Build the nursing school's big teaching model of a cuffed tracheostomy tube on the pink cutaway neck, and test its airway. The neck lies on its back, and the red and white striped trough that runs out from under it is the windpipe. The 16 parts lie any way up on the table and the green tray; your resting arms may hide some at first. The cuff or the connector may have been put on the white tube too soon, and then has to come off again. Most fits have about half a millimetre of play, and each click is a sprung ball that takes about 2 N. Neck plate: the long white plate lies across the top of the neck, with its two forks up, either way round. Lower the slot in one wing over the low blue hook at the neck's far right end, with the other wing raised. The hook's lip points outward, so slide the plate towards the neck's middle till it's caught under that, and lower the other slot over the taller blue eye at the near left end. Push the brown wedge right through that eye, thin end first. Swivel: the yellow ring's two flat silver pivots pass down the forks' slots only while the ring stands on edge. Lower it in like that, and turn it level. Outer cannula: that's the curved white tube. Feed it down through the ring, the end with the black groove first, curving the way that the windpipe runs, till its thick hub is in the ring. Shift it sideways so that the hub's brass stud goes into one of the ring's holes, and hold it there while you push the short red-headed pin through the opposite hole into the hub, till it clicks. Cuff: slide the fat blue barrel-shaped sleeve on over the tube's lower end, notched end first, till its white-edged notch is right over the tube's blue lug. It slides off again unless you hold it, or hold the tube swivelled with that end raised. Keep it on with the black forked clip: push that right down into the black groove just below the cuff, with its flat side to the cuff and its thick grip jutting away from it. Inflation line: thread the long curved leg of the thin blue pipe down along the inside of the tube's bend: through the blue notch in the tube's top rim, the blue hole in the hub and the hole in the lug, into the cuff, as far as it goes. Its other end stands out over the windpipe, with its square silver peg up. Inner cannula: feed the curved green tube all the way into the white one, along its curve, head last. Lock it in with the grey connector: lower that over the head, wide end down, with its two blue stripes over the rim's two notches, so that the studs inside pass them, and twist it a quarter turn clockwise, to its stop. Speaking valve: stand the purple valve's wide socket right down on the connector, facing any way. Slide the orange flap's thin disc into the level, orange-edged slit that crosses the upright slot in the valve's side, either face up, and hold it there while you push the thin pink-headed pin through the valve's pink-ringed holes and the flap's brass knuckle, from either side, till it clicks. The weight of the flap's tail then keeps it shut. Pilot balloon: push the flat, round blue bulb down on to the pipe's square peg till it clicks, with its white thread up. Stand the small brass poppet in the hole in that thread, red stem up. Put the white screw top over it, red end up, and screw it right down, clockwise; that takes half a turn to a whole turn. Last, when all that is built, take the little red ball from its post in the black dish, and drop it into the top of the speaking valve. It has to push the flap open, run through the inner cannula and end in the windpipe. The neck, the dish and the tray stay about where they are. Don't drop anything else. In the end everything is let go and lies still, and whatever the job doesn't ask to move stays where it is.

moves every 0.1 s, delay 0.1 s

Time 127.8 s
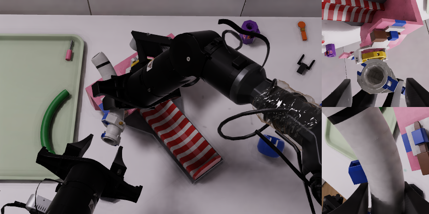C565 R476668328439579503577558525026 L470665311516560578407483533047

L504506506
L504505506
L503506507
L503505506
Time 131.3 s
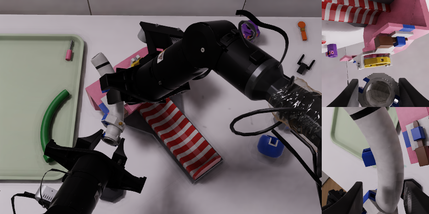C565 R480662328438579503576559527035 L472669315520560578407487534034

R501503500
R501503500
R500502500
R500502500
R500502500
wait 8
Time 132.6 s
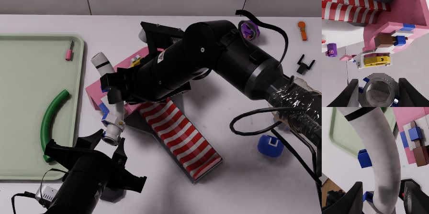C565 R480663328439579503577558526035 L472669315520559578407487534034

R513491499505498500500
R526482498509496500500 L500500501
R545477495524491501528
R558475493537487501528
R564478492547486499540 L500496507498494492490
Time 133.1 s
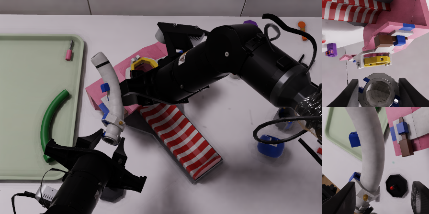C565 R490659326439579509575554538055 L472669315520559578407487533034

R566480494552487497536 L499492514495486483490
R562483494550489494522 L499486523493477472490
R558485495547492492506 L500483528491472464490
R545487496539495492500 L502481532492469460490
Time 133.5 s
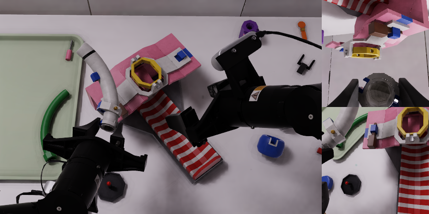C565 R513656321438569538568523569098 L471665321517558579402506517034

R536489498532497493500 L503480533493468459490
R521491501520499496500 L506477532495467458490
R510492503511500498500 L508475531496467457490
R503493504506501500500 L511473528498467457490
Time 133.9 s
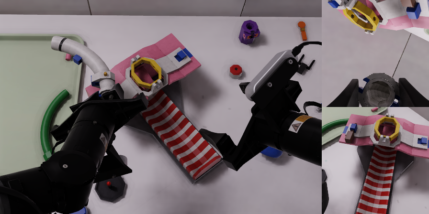C565 R524654319441560554565496576098 L472658332513556582415549480034

R501493504504501501500 L511471526499466457490
R501494503504501501500 L511471523500466457490
R500494503503501501500 L511472521501467456490
R500495502 L511475520502467455490
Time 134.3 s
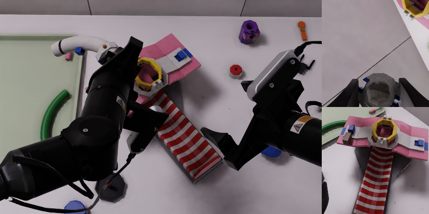C565 R524654319441558556565494575098 L476648341507551586459580456034

R500497501 L510479520502468455490
R500498501 L510483520503469454490
L511485520504469454490
L512487519505470454490
